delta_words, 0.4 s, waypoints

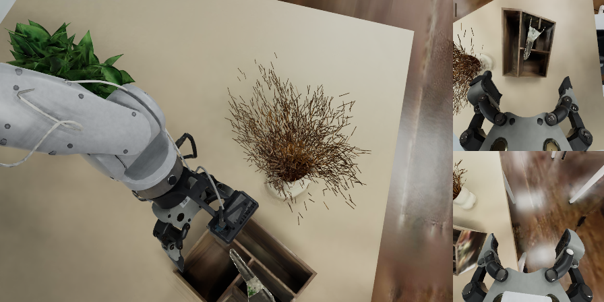R 336 712 31, 38 58 72, 87 3 -48, 121. L -29 697 200, 42 86 -28, -59 3 -81, 119. Camera 905, 0 90 44, 100 0 0

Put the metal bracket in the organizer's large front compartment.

L right 42 down 6 near 26 cw 9 tipleft 3 open 1
